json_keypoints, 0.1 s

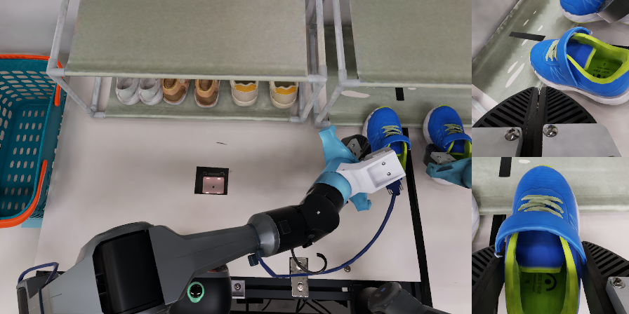R 306 -458 201, 67 -1 -74, 0 -100 2, 62. L 300 -261 237, 65 -56 -51, -76 -49 -43, 0. Camera 88 -18 846, 29 0 -96, 3 -100 0
{"right": {"points": [225.1, -456.2, 289.3, 305.8, -417.0, 199.8, 305.7, -498.8, 201.3]}, "left": {"points": [221.5, -194.4, 298.6, 292.5, -266.0, 232.8, 307.6, -256.1, 241.4]}}

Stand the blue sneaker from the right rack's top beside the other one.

{"right": {"points": [228.7, -451.9, 283.1, 307.7, -400.8, 194.2, 309.8, -498.1, 193.4]}, "left": {"points": [220.6, -196.2, 299.3, 293.1, -267.1, 234.4, 308.0, -256.9, 243.0]}}
